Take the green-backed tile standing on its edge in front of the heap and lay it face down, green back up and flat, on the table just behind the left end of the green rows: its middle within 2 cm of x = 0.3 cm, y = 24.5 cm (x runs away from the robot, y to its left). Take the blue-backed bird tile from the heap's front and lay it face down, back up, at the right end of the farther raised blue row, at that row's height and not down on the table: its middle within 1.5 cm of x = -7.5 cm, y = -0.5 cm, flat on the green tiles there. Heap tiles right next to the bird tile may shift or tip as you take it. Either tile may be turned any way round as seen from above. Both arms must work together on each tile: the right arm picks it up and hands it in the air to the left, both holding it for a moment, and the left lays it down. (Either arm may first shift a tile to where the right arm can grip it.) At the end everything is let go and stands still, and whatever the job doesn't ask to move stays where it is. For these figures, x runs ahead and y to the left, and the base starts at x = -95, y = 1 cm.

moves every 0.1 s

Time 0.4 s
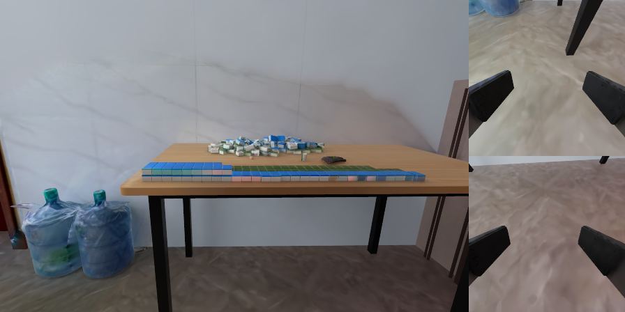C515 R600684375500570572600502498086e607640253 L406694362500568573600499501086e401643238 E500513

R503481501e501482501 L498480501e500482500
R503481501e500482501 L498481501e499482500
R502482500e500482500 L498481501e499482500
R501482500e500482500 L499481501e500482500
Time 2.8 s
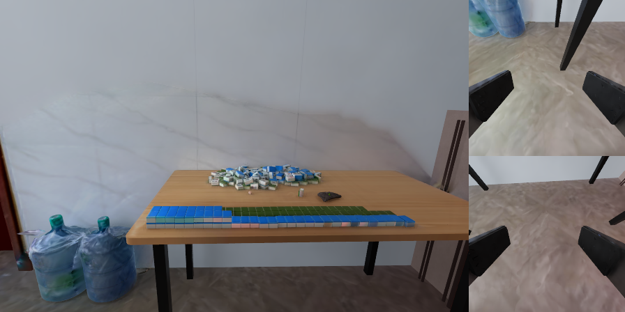C515 R600684376500569572600502498086e608640253 L406693362500568574600499501086e401643238 E500513

R501482500e500482500 L498481501e499482501
R501481500e500482500 L499481501e500482500
R501481500e500482500 L499480501e500482501
R501482501e501482500 L498481501e499482500
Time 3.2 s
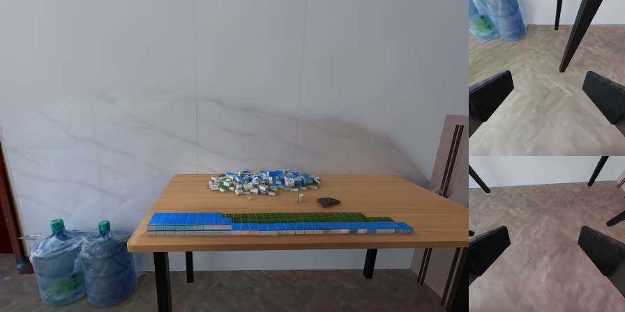C515 R600684376500570572600502498086e608640253 L406693362500568574600499501086e401643238 E500513

R501482500e501482500 L498481501e499482500
R501482500e500482500 L498481501e499482500
R501482500e500482500 L498481501e500482500
R501481500e500482500 L498481501e500482500
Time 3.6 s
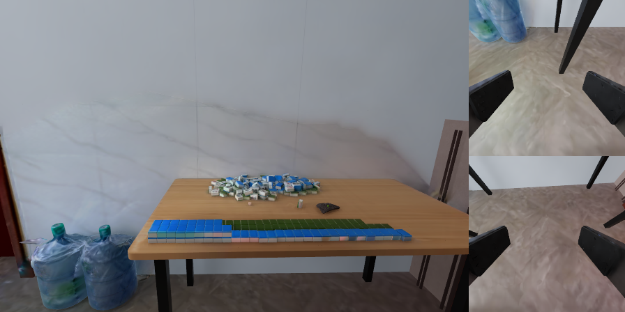C515 R600684376500569572600502498086e608640253 L406693362500568574600499501086e401643238 E500513

R501482501e500482501 L498481501e499482500
R500482501e500482501 L499481501e499482500
R501482500e500482500 L499480501e500482500
R501482500e500483500 L498480501e500482500
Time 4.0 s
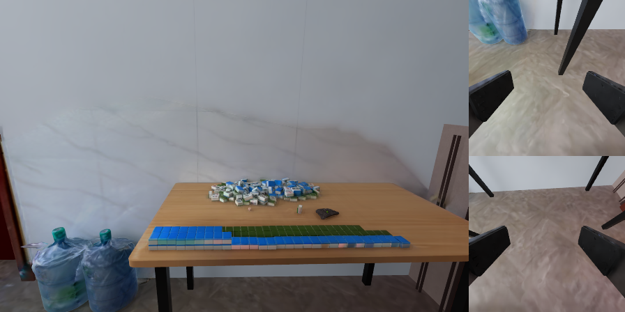C515 R600684376500569572600502498086e608640253 L406694362500568573600499501086e401643238 E500513

R501481500e500482500 L498481501e499483500
R501481500e501482500 L498481501e499482500
R501482501e501482500 L498481501e500482500
R501482501e500482501 L498481501e500482500
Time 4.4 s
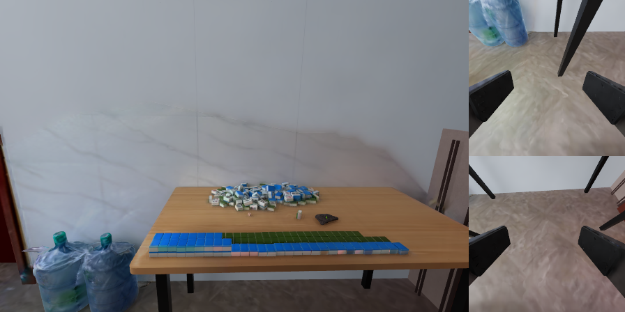C515 R600684376500570572600502498086e608640253 L406693362500568574600499501086e401643238 E500513

R501481500e500482500 L498481500e499482500
R501482500e500482500 L498481501e499482500
R501482500e500482500 L498481501e499482501
R501482500e500482500 L498481501e500482500
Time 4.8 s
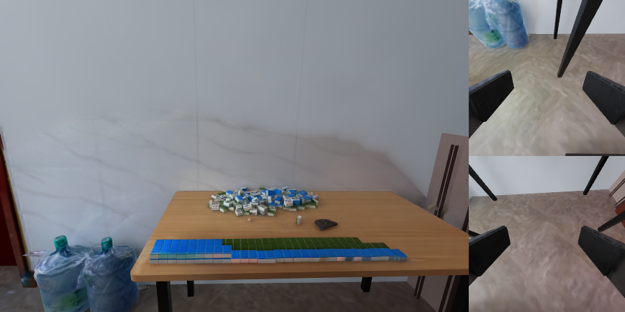C515 R600684376500569572600502498086e608640253 L406693362500568574600499501086e401643238 E500513

R501482501e500482500 L498481501e500482500
R501481501e500482501 L499480501e499483500
R501482500e500483500 L499481501e499483500
R501482500e500482500 L498481501e500482500
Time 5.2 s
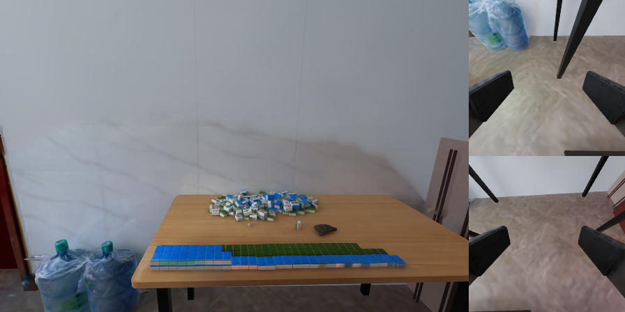C515 R600684376500569572600502498086e608640253 L406693362500568574600499501086e401643238 E500513

R501482500e501482500 L498481501e500482500
R501482500e501482500 L498481501e499482500
R501482500e500482500 L498481501e499482500
R500481501e500482501 L498481500e500482500
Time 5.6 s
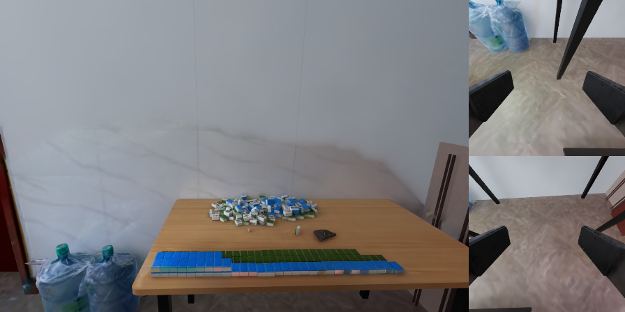C515 R600684376500569572600502498086e608641253 L406693362500568574600499501086e401644238 E500513

R501482501e500482501 L498481500e500482500
R501488500e500488500 L498486501e499488501
R501495500e500495500 L498493501e499495501
Re500499500 L498498501e500499501
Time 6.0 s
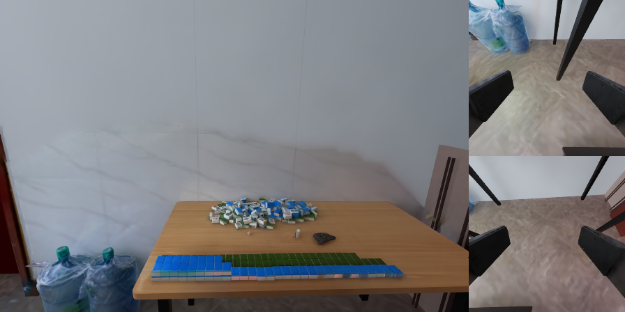C515 R600683376500569572600502498086e608640253 L406693362500568574600499501086e401643238 E499516

Re500499500 L498499501e500499501
Re500499500 L498499501e499499501
Re500499500 Le499499500
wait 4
E440693
E440693
E477649
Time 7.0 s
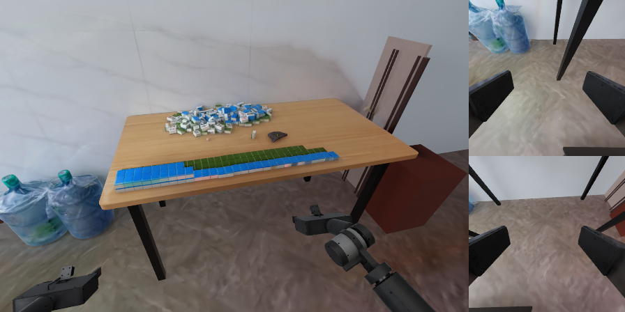C538 R570677387485569571598502518086e602634269 L382686335485568572598499521086e403637212 E488536

E498579
E499520
hold
hold
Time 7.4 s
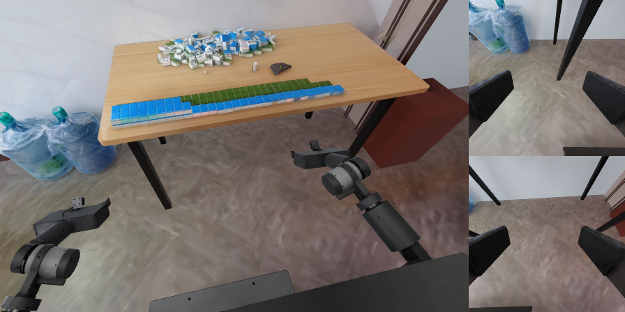C553 R570672386485569571598502518086e602629267 L382681333485568572598499521086e403631210 E488552

R500499500e500500500
R500498500499501502500e501499501
R500497500499503504500e501499503
R500496501498505505500e502499503
R500495500497506507500e503498505
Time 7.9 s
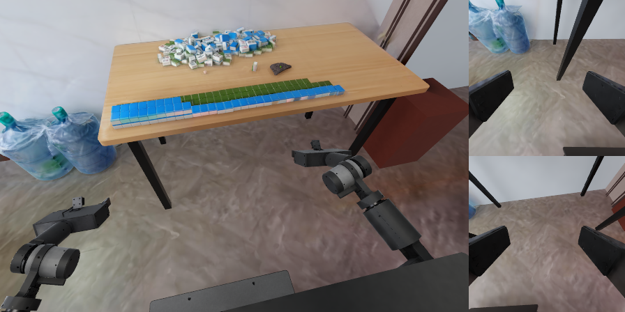C553 R570671385485570569599508513086e603628268 L382681333485568572598499521086e403631210 E488552

R500493500497507508500e504498506
R500493500496508509500e505497507
R500492499495508511500e505497508
R499490499494510512500e505497508
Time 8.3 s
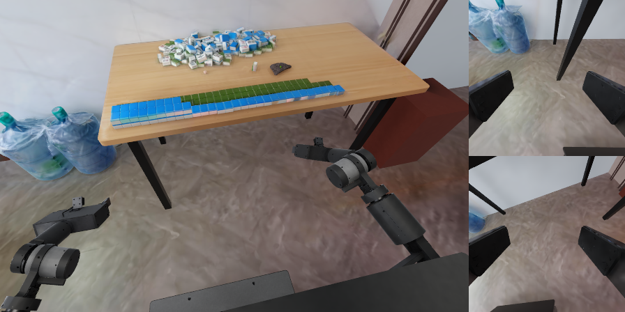C553 R570668385483573567597523499086e605627271 L382681333485568572598499521086e403631210 E488552

R498489498494511513500e506496509
R498488497494511513500e507496509
R499489496493512514500e507495510
R497488496492513514500e507494511
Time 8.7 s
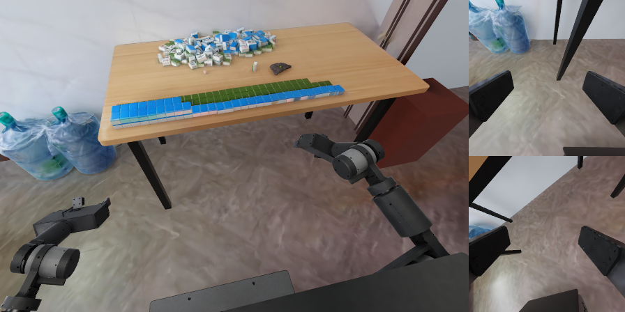C553 R569664384480576562588541478086e607626275 L382681333485568572598499521086e403631210 E488552

R497487494491513515500e508494512
R496486493491513515500e508494511
R497486491490514514500e508493512
R496485489489514514500e509492512
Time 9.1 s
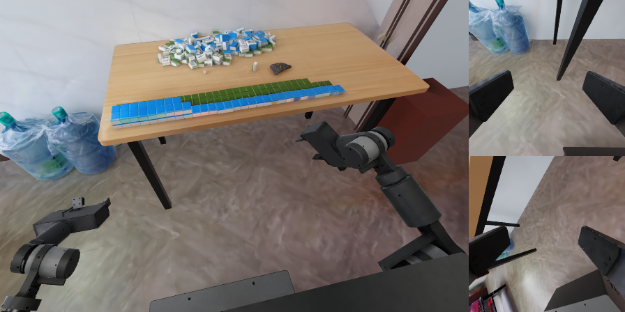C553 R568659381476579557573553457086e610623279 L382681333485568572598499521086e403631210 E488552

R496486488489514513500e509492512
R496486486488515513500e509492511
R497486484488515512500e510491511
R498485483488514511500e510491511
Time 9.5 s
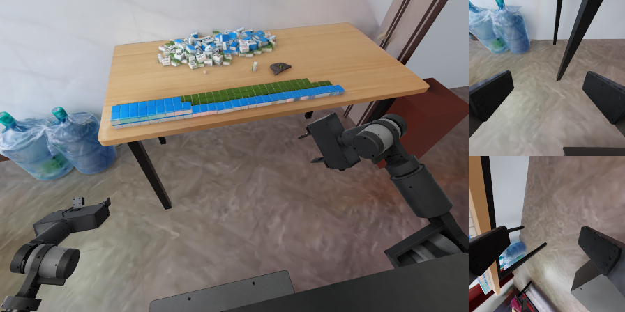C553 R566652374472584547546555430086e614620285 L382681333485568572598499521086e403631210 E488552

R498486482487514511500e509491511
R499487480487515510500e509490510
R501486479487515508500e510490510
R502487478487514506500e510489511
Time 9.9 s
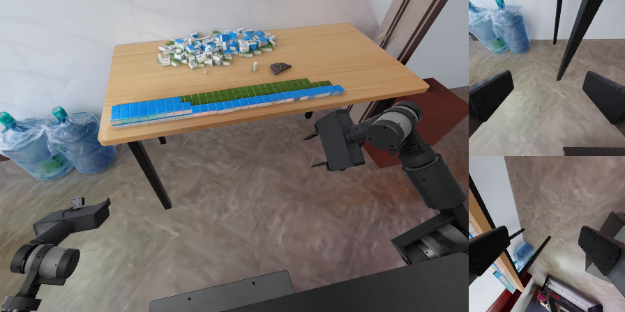C553 R566647365470588536521543412086e618616289 L382681333485568572598499521086e403631210 E488552

R503487477487514505500e510489510
R505488476487515505500e509490508
R507488476487515503500e509490508
R508489476488514502500e509489508
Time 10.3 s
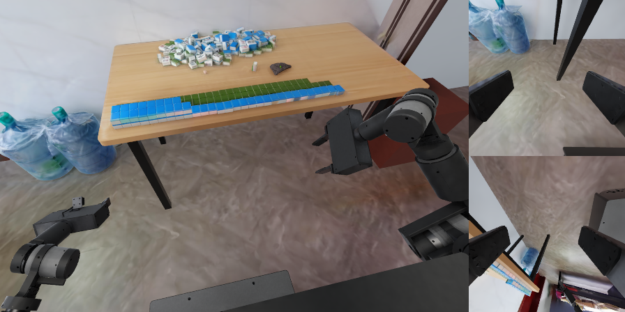C553 R568642356471592527500528404086e622612292 L382681333485568572598499521086e403631210 E488552

R509490476489513501500e509490506
R511491477490513500500e509490506
R512490477490513499500e509490506
R513491478491513498500e508489506
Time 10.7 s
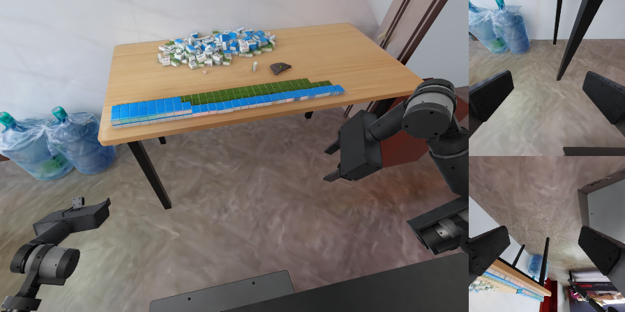C553 R573638345477596516476510403086e626607295 L382681333485568572598499521086e403631210 E488552

R513491479492512497500e507490506
R513492480492511497500e506491505
R514492482493511496500e506491505
R515493483494511496500e506492504
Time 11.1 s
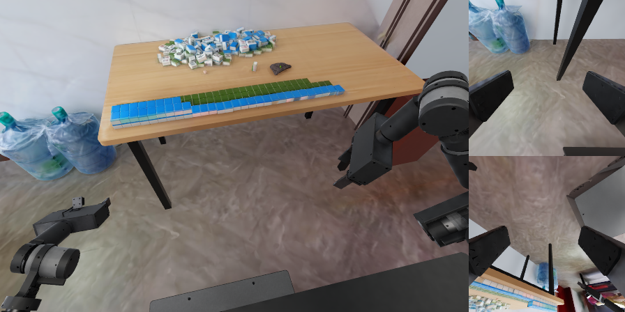C553 R579635337484598509460502409086e628604297 L382681333485568572598499521086e403631210 E488552

R513494485495509496500e506493502
R513494486496508496500e506493503
R512494488497508496500e505494502
R511495490497507497500e504495502
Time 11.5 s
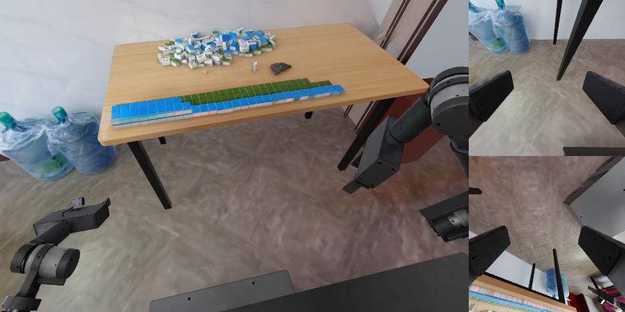C553 R584632332491599505448499414086e630601298 L382681333485568572598499521086e403631210 E488552

R509495491497505497500e503496501
R507496493498504497500e503496501
R505497495499503498500e503497500
R504498497e502499499
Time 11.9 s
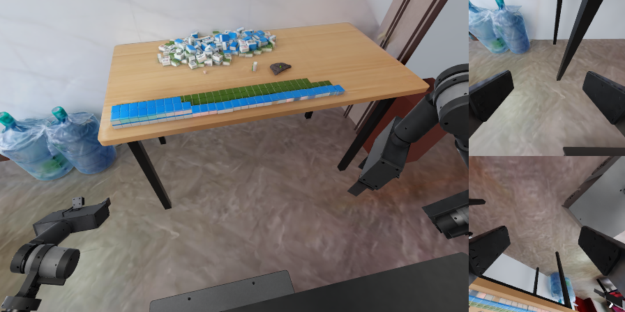C553 R587631330494600503443499418086e631600299 L382681333485568572598499521086e402631210 E488552

R502499498e501500499
hold
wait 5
L505496500499501499500
L511493500499502497500
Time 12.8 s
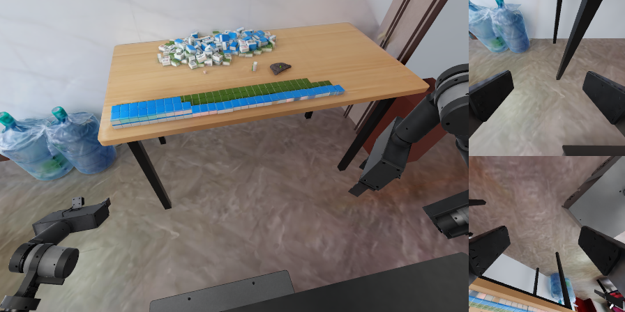C553 R587631329494600503444499417086e631600299 L382681333485568572598499521086e402631210 E488552

R500500500500500500494 L522485501498503494500
R500500500500500500494 L532479500496505491500
R500500500500500500495e508493500 L542473501495507488491
Re509492500 L547470501495508487491
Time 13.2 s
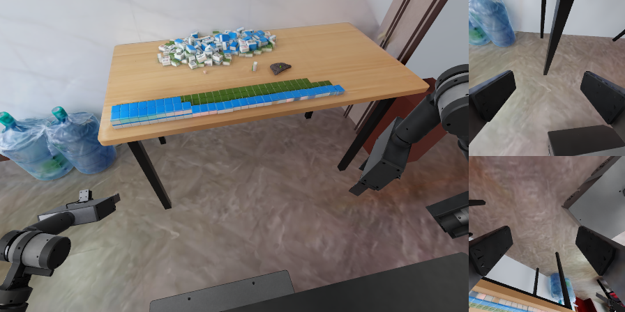C553 R587631329494600503443499418079e633598299 L398671333503573568598484513079e400631216 E488552

R501499500500500500495 L547469501495508487493
L547469500494508487495
R500500500500500500495 L549467501494508486494
L547468501495507486495
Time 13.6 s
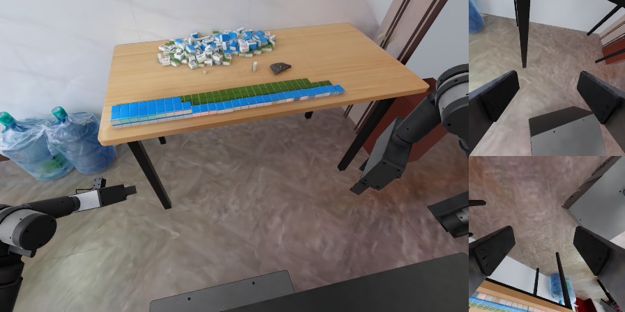C553 R587631329494600503443499418073e633598299 L419657333526576560594465504071e400629227 E488552

L548467501495508487494
L548468501495508487495
R500500500500500500494 L549466501495508486494
R500500500500500500494e505495500 L548467500495508486495
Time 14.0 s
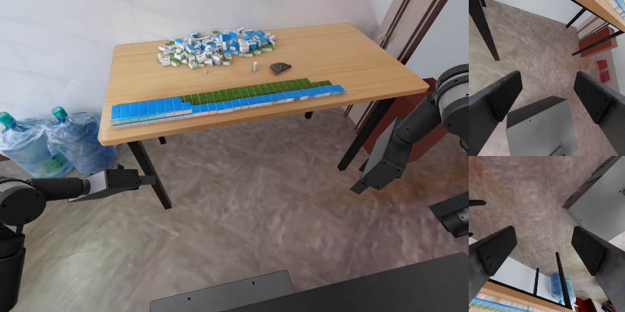C553 R587631329494600503443499418068e634598299 L440643334548573549585447496063e403625240 E488552

R500500500500500500495e505495500 L548468501495508487493
L549467501494508487495e499485527
R500500500500500500495 L548466500494508486494e496485526
L546467500495508487495
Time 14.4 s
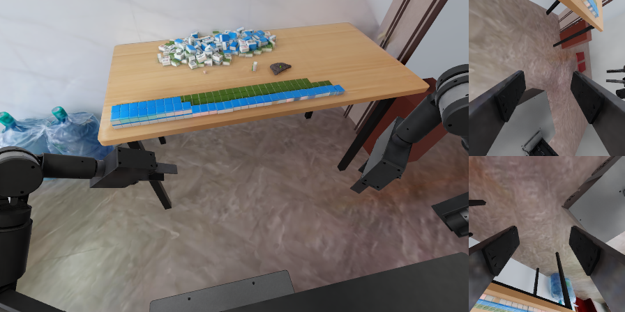C553 R587631329494600503443499418062e635597299 L458632334565566538573432493055e404620250 E488552

R499500500500500500495 L549467500495508486494
L549467500495507486495e502484521
L544469500495507488494e495483520
L539472500496507489495
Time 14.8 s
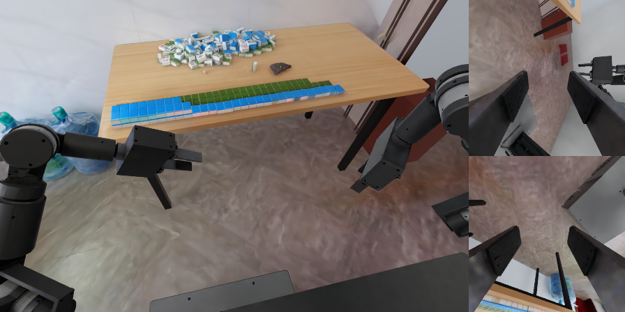C553 R587631329494600503443499418058e635597299 L480617334582553524556417492047e406613260 E488552

R500499500500500500494 L532476501496505491500
R500499500500500500494 L525481501497504493500e495488512
R500500500500500500495 L517488500499503495500e485491509
L509494500499502497500
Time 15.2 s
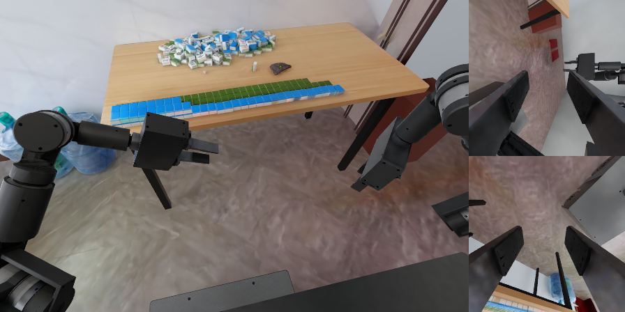C553 R587631329494600503443499418051e635597299 L490610334587545517547412492045e406609264 E488552

L504497500
hold
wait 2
B505498502
B510497504
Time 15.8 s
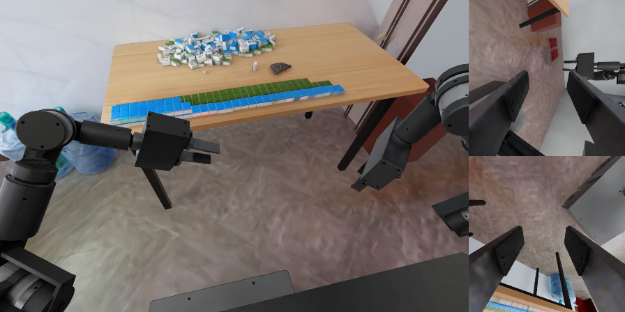C553 R587631329494600503443499418050e635596299 L490610334588545516547412493045e406608265 E488552

B514495505
B518494506
B519493507
B519493507
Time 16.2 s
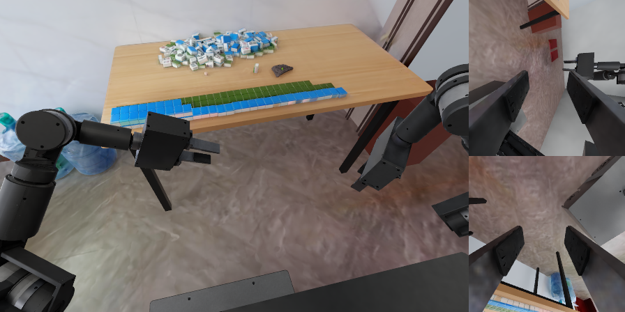C553 R587631329494600503443499418050e635596299 L490610334588545516547412493045e406608265 E488552

B519493507
B519493507
B519493507
B518494507
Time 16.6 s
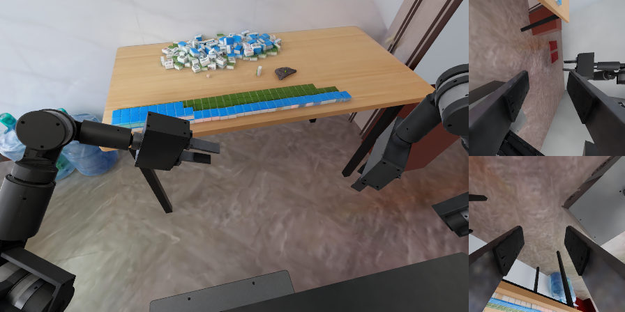C553 R587631329494600503443499418050e635596299 L490610334588545516547412493045e406608265 E488552

B518494507
B518494507
B519493507
B519493507
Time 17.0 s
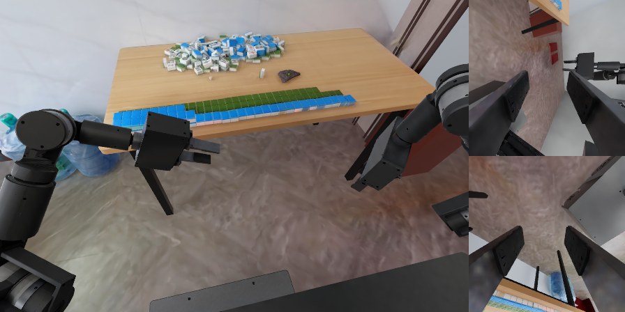C553 R587631329494600503443499418050e635596299 L490610334588545516547412493045e406608265 E488552

B519493507
B519493507
B519493507
B519493507
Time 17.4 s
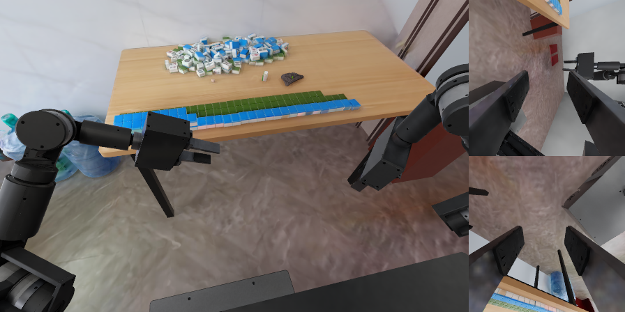C553 R587631329494600503443499418050e635596299 L490610334588545516547412493045e406608265 E488552

B519493507
B518493507
B518494507
B518494507
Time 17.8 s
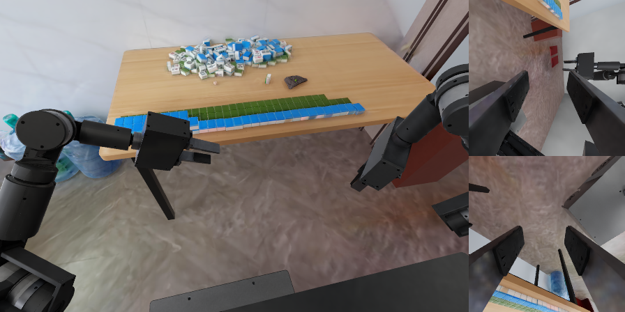C553 R587631329494600503443499418050e635596299 L490610334588545516547412493045e406608265 E488552

B519494507
B519493507
B519493507
B519493507
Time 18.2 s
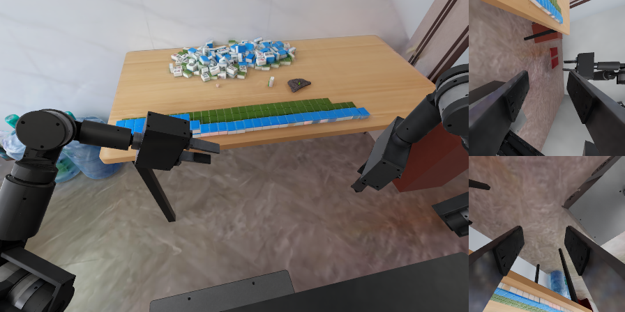C553 R587631329494600503443499418050e635596299 L490610334588545516547412493045e406608265 E488552

B519493507
B518493507
B518493507
B518493507
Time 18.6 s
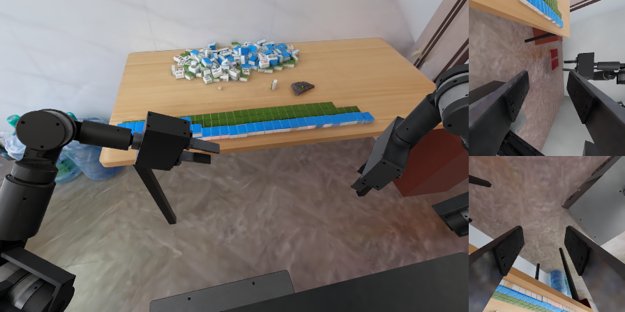C553 R587631329494600503443499418050e635596299 L490610334588545516547412493045e406608265 E488552

B519493507
B519493507
B519493507
B519493507
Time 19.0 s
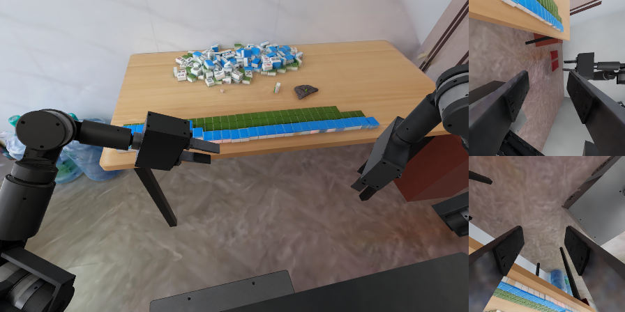C553 R587631329494600503443499418050e635596299 L490610334588545516547412493045e406608265 E488552

B518494507
B518494507
B518494507
B519493507
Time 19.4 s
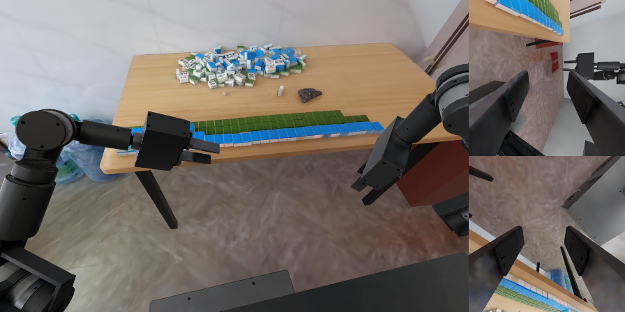C553 R587631329494600503443499418050e635596299 L490610334588545516547412493045e406608265 E488552

B519493507
B519493507
B519493507
B518493507
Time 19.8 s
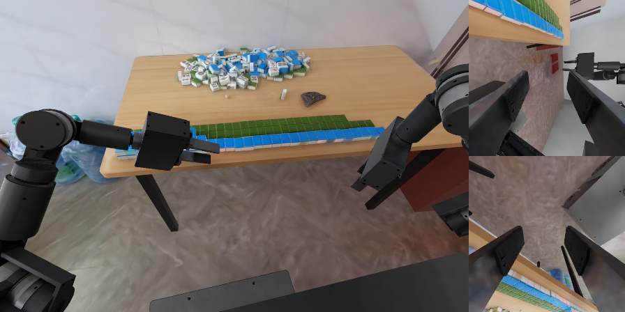C553 R587631329494600503443499418050e635596299 L490610334588545516547412493045e406608265 E488552

B518493507
B518493506
B519493507
B519493507
